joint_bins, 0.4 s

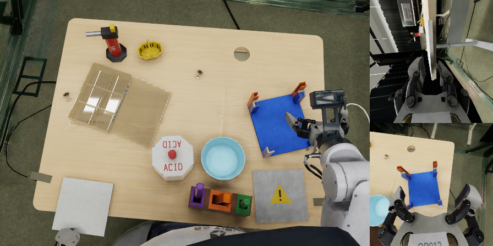R joints -101 -78 95 -128 -76 -5 66, 448 -243 145, 80 13 -59, 16 -99 0, 126. L joints -34 92 65 -80 151 51 55, 107 345 5, 97 -22 -13, -13 2 -99, 30. Camera 125 50 1030, 29 2 -96, 8 -100 0

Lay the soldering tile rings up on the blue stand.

128 128 128 128 128 128 128 255 121 136 121 125 137 121 132 63
